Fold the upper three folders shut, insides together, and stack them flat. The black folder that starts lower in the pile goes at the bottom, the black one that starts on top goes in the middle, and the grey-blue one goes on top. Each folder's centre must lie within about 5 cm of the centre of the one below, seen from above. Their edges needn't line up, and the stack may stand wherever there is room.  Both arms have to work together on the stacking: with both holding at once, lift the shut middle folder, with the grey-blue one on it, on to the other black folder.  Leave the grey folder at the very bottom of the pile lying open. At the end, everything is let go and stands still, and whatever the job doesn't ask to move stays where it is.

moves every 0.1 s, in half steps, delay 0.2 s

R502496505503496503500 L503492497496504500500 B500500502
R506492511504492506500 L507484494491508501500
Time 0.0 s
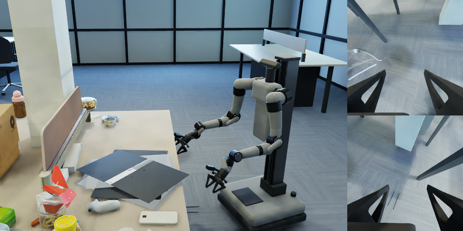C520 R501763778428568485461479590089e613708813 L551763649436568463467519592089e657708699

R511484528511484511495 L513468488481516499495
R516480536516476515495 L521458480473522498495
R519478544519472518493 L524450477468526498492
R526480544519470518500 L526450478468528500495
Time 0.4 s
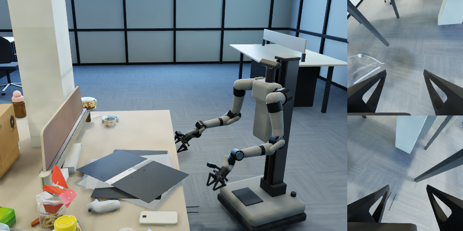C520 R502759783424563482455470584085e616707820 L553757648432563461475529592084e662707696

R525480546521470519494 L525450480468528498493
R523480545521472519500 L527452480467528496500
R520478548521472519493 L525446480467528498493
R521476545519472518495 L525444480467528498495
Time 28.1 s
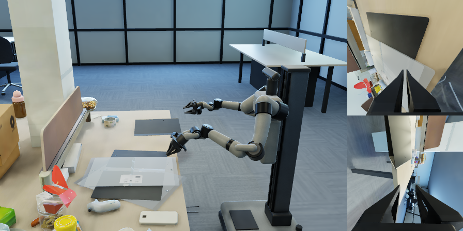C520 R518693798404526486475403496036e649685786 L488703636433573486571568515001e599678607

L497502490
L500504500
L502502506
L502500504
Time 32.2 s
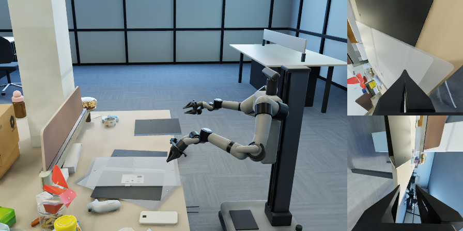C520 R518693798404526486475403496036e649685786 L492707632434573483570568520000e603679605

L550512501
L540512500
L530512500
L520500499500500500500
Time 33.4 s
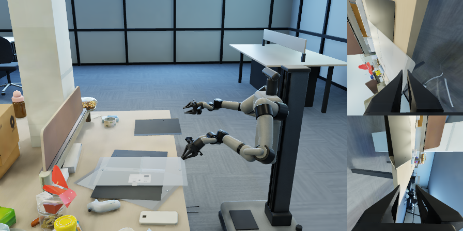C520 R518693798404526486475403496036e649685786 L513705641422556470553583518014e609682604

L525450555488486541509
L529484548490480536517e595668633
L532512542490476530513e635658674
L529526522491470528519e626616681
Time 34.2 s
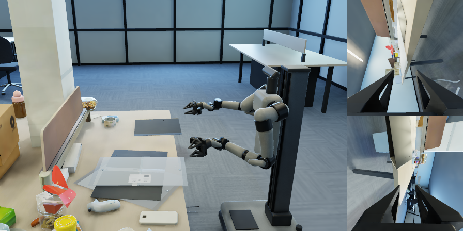C520 R518693798404526486474403497036e649683786 L521706655420514442513599507053e627711644

L496478492500496508500e501500514
L496480492500498506500e503500510
L496484492
L496482494
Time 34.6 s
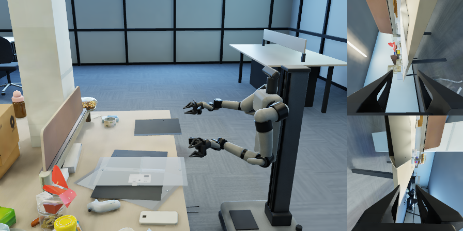C520 R518693798404526486475403497036e649683786 L521705654422510439508599506056e627711648

L494480492
L496486494
L496488496
L498492500
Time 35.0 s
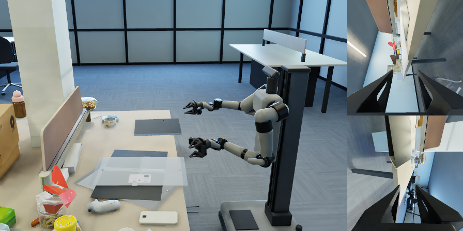C520 R518693799404526486475403497036e649683786 L521704653422510438507600507056e627711649

L500494500
L500494500
L500494500
L500496500
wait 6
L494498496
L488496491
L475496483
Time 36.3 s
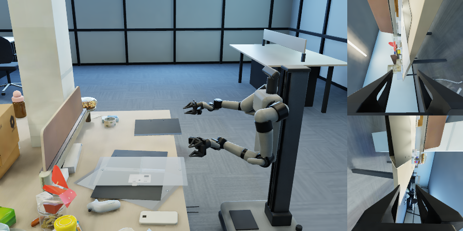C520 R518693799404526486475403497036e649683786 L521703653422509438507600506056e626711649

L467500476500504500500e487494489
L462498470e485494483
L464500470500504498500
L461496472
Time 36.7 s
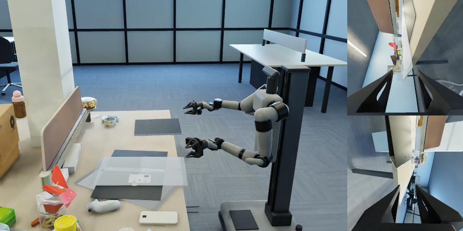C520 R518693799404526486475403497036e649683786 L515703648421510439507600507056e623710647

L463498472498504500500
L475500483
L485502487
L492504496498502498460e491492485
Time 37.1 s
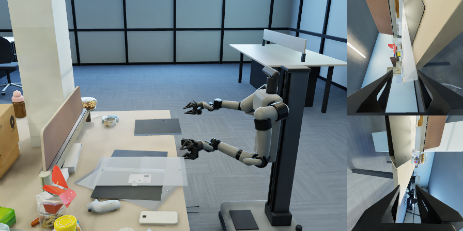C520 R518693799404526486475403497036e649683786 L508702643420509441507600507056e620709644

L496504498498502498460e493492488
L500502498500500500460
L502504500500500498480
L504504500
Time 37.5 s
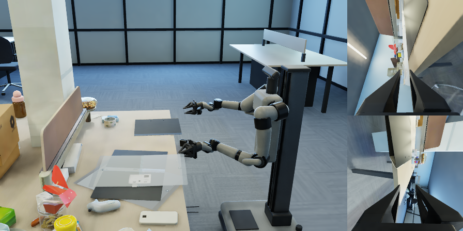C520 R518693799404526486475403497036e649683786 L506702642419509442507600506002e619709642

L504504500
L502504500
hold
hold
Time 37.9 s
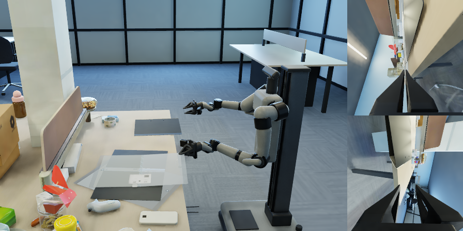C520 R518693799404526486475403497036e649683786 L506702642419509442507600505002e619709642

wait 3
L502482500500500502498
L500466500
L500424500498502508498
L498386500493504514498
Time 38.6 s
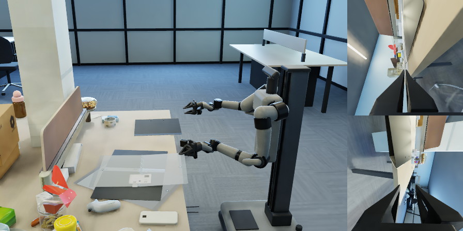C520 R518693799404526486475403497036e649683786 L507701642419510442508599506002e618708640

L494362502491508516498e470474454
L488362503491514514498e467468446
L484360503491524510498
L484360503494532508498
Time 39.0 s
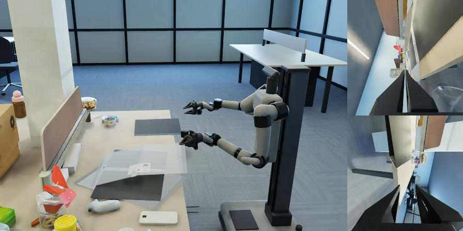C520 R518693799404526486475403497036e649683786 L506681642416505446503600504002e615704633

L484372501496536506498
L488382503496538504498e485438411
L492396506496540504498e495438412
L496398506496542506498
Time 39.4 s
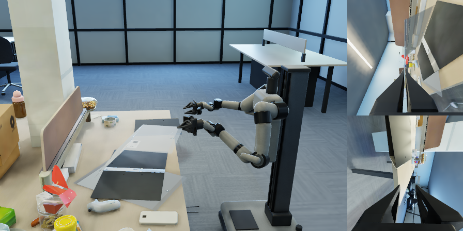C520 R518693799404526486475403497036e649683786 L503659643405504468503600503002e612697619

L502408508496540508498
L505416510496538508498
L506434508496528508498
L509436480490514505498e513276405
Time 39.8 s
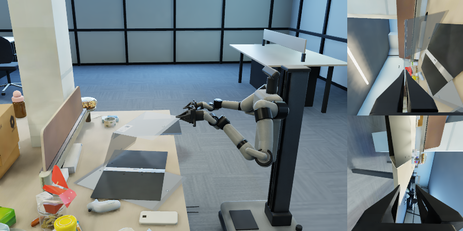C520 R518693798404526486475403497036e649683786 L501646646400503497503600505002e612680602

L506442464489500509498e518386461
L504460492495502512498
L504482508500504508498
L503480510500504508498
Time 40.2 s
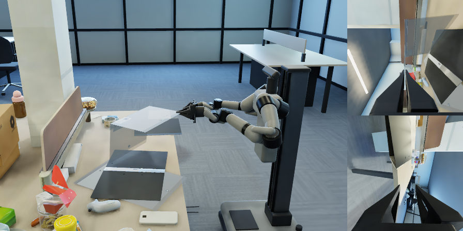C520 R518693798404526486475403497036e649683786 L502641642400504502504600501002e613653588

L503478510500504508498
L503476510500504508498
L504480508
L502486506
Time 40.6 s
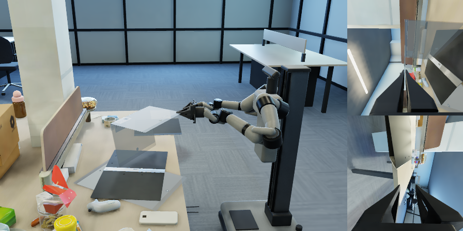C520 R518693798404526486475403497036e649683786 L502640643400503503503600501002e613653588

L500490502
L500492500
L500494500
hold
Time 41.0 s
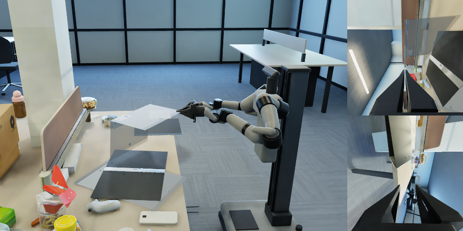C520 R518693798404526486475403497036e649683786 L502639643400501503501600501002e613653588

hold
hold
hold
hold
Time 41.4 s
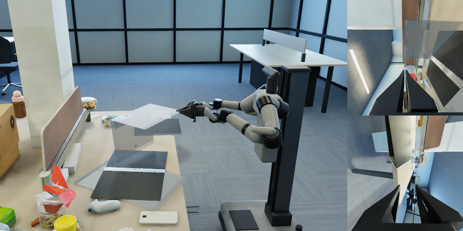C520 R518693798404526486475403497036e649683786 L502639643400501503501600501002e613653588

hold
L500498506500504500498
L499498512500510500498
L501498526500524500498
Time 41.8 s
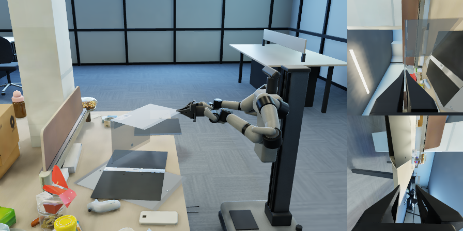C520 R518693798404526486475403497036e649683786 L502639644400501504501600500002e613652588

L502506534500532498498e519474487
L502510538500536496498e517466489
L500506536500536498498
L500496534500536502498
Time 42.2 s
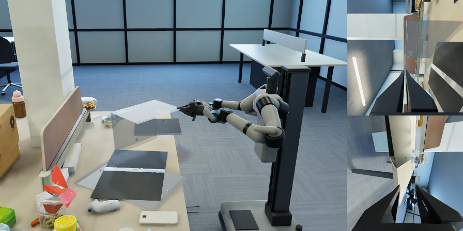C520 R518693798404526486475403497036e649683786 L503639652404501527502600501002e615650586

L500502538500536498498
L498508536500536496498e492488504
L498504536502536498498e486492507
L502492542502538500498
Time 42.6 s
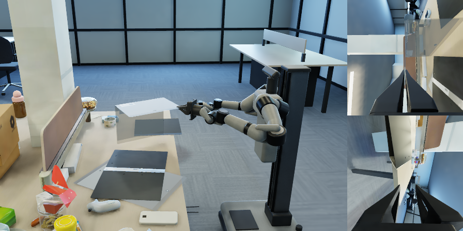C520 R518693798404526486475403497036e649683786 L503639660414501551501600499002e615648586

L502490544502538500498
L499502550502536498498
L499510556502534498498
L498524576502520498498
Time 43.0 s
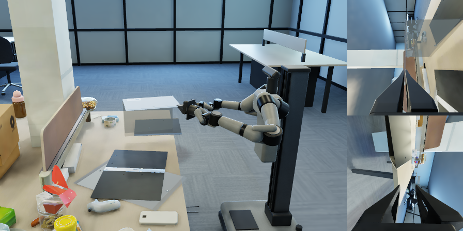C520 R518693798404526486475403497036e649683786 L504639669431500572500600500002e610651589

L495536590500506498498
L494540602
L494536606
L492532606
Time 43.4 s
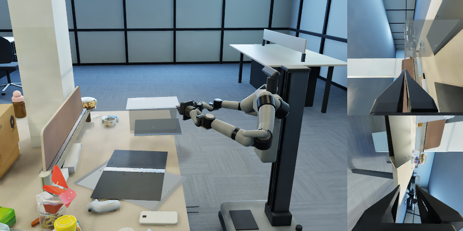C520 R518693798404526486475403497036e649683786 L503647686437501578501600499002e602659596

L488536604
L488546600
L491556596
L491568590
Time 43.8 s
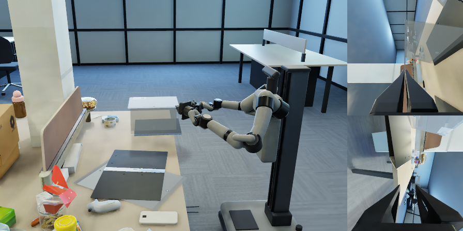C520 R518693798404526486475403497036e649683786 L502653707438499578499600501002e594668608

L489574586
L492574576
L496570568
L497570556
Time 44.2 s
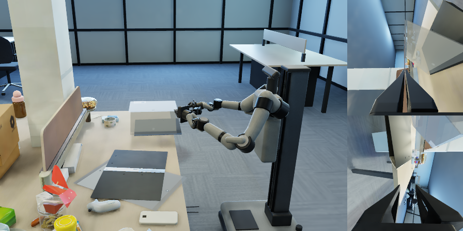C520 R518693798404526486475403497036e649683786 L500668724438501578500600499002e589675621

L497572548
L498572542
L500570538
L502560532500502498498
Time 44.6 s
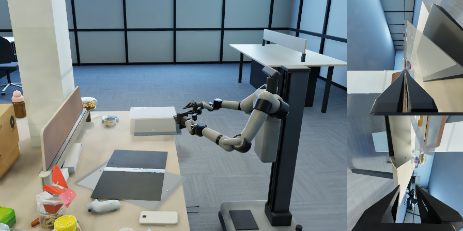C520 R518693798404526486475403497036e649683786 L499682733437500578500600499002e587680631

L505552526496502498498
L505546520
L505542516496500498498e509518523
L505532512e509518517
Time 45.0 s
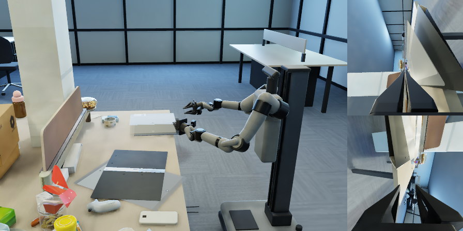C520 R518693798404526486475403497036e649683786 L499693737437502578500600497002e587683637

L504526508
L502514506
L502504504
hold
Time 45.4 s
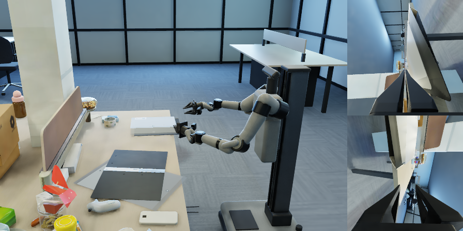C520 R518693798404526486475403497036e649683786 L499698739437504578500600495002e588685639

hold
hold
hold
hold
hold
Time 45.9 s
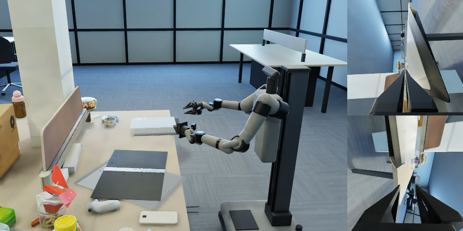C520 R518693798404526486475403497036e649683786 L499698739437504578501600496002e588685640

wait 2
L500498500496500496514
L500498500494500494506
L498498500491500489511
Re499514490 L496504498489500485506
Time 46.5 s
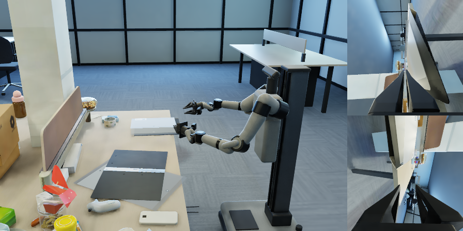C520 R518693798404526486475403497036e649684786 L500697740438505578502600495010e588685639

Re499516486 L494504496485498483515
L494506496481498483511
L496508496475498479511
L496512496469498476506
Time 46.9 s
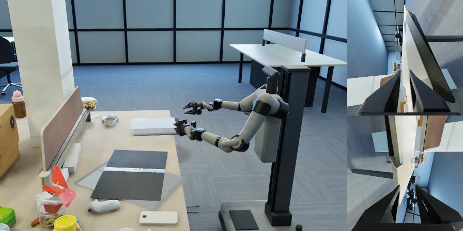C520 R518693799404525486475403497036e649685785 L499698741439518577512598486024e587682638

L498510494467498474508
L498510492467498474505
R492494492e493512490 L509506480479500483500
R485490485500500498500e486510493 L520504471490500491500
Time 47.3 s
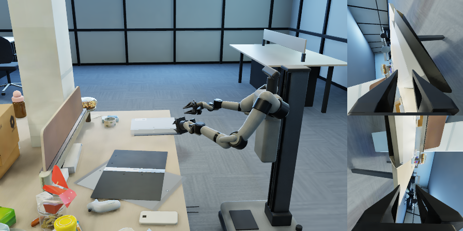C520 R518693798404525486475403496036e648686785 L499701740445545570528589465034e584678636

R456466460500496498493 L531504454494496496500
R429448438502494496493 L535504442494492496500
R418434424504492496491 L542482432500478498500
R418428426502492496494 L544470422502464498500
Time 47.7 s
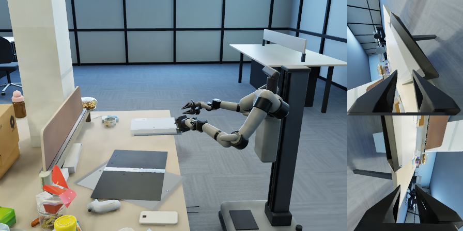C520 R511691792406529485471404496029e643685786 L505697735445547569529588463034e586676629

R426440424500492496491 L539476408498470496494
R432442420502492496494 L526486393494478494494
R443450413502492494493 L507498374492480492494
R451454411502492494500 L507504374493484490500
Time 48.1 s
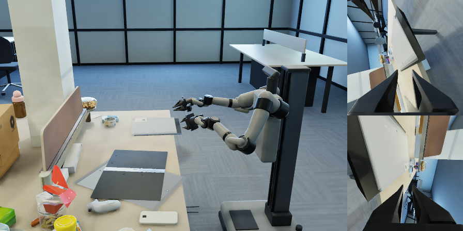C520 R495682776408534481467406494017e629677791 L512690719432546558536589471028e593675616

R465464402504492494495 L507510372493486490500
R475470401506492494500 L509510374493486490500
R484478391504490492500 L509508374495486490494
R488480389504490492500 L510502380495486490494
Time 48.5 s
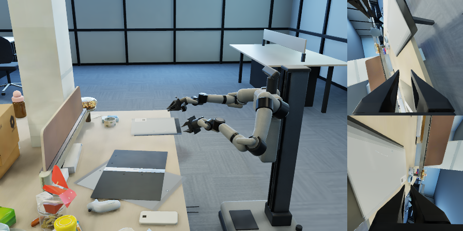C520 R488678756412541476461409489011e617670791 L513688695429551549542586472026e602668601

R492482383502490492500 L510502378495486490495e551416443
R492482383502492494500 L512502380495488490500e551404449
R490482383502492494500 L509496376492488492500
R490484381500490492500 L507486378492486496500
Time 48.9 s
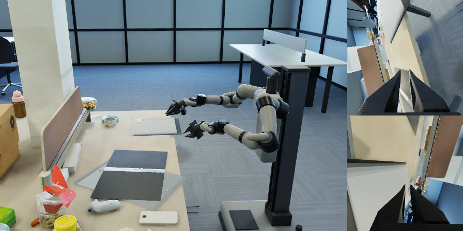C520 R486679734417549472454413483011e606670787 L515689672429556542550583475018e613655590

R488484385500490492495 L506496380494486494494
R488490389502492492495e439494447 L506502380494486492494
R486500391502492492493e439492443 L500510380495486490495e534420496
R481506397502494492500 L496512382495486490500e526434501
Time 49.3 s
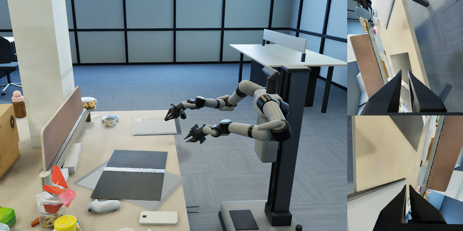C520 R485680709424556467449417478002e595672777 L515686649427559535554581477011e621639584

R475520405505496490500 L486508385494488492500
R475532403505494488500 L482508391494490494500
R471538408505496488500 L480524393497488490500
R469540408505496490500 L479532397497488490500
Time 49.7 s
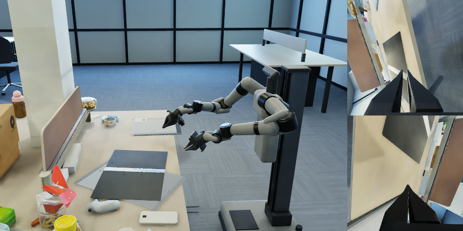C520 R481687690430563467443422473000e584672763 L512689627428564527560577478009e625631584

R471544404505494488500 L481540399497488488500
R471544404505494488500 L483542407499490486500
R473540408503494490500 L479538407499492488500
R477536411503494490500 L477538405499490488500
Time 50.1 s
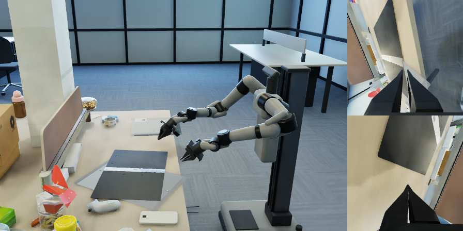C520 R474698674437571468437429468000e577671746 L507696606430569520566573481009e624633584

R484522433502496494500 L481540409499490488500
R489506451 L483538415499492488500
R491492475 L489528441498496492491
R494494494 L494520466498496494491
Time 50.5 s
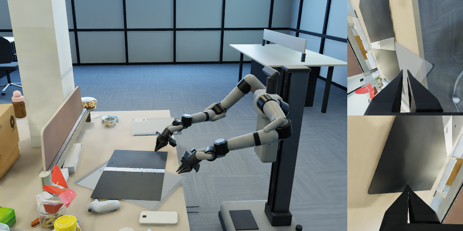C520 R472706659442575468434434464000e572668732 L502702587433573515571569485009e620640584

R496494502 L499512490
R496496502 L502504494
R496494502 L504500496
R496494502 L504500496
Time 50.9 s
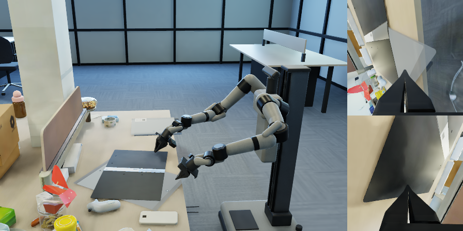C520 R472706658443575468434434464000e572668730 L501704583434574514572568486000e618644585

R496496502 L504502494
R498496502 L504502494
L504500496
L502498496
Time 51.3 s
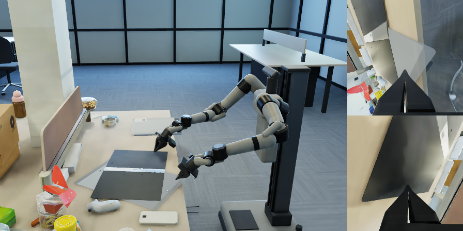C520 R471706658442575468434434464000e572668730 L501704583434574514573567486000e618644585

hold
R500502498 L500504500
R500508500 L500510500
R502518502 L500520500
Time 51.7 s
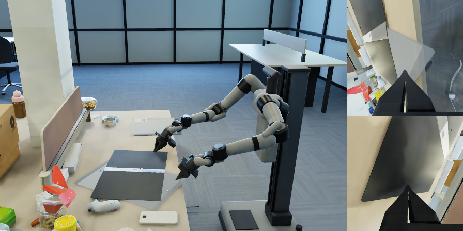C520 R471706658442575468435433464000e572668730 L501705583435575514573567485000e618644585

R504526500500498498500 L500528504502502500500
R504528500 L500526504
R504524498 L498518502
R504520500 L500516504
